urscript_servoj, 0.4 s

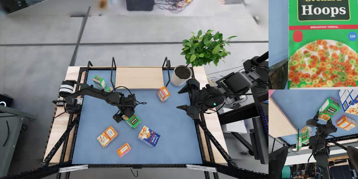R joints 25 69 93 -82 22 -144, -46 -213 342, 12 61 -78, -96 26 5, 79. L joints -1 113 66 -27 17 42, -55 59 25, -30 -29 -91, -70 71 0, 78. Camera -252 15 920, 41 0 -91, 0 -100 0
servoj([0.4419, 1.2030, 1.6220, -1.4351, 0.3854, -2.5219]) # right
rq_move(1) # right
servoj([-0.0132, 1.9636, 1.1558, -0.4655, 0.2952, 0.7285]) # left
rq_move(5) # left

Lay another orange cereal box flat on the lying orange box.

rq_move(0) # right
servoj([-0.0463, 1.7900, 1.1921, -0.5828, 0.2154, 0.5970]) # left
rq_move(0) # left
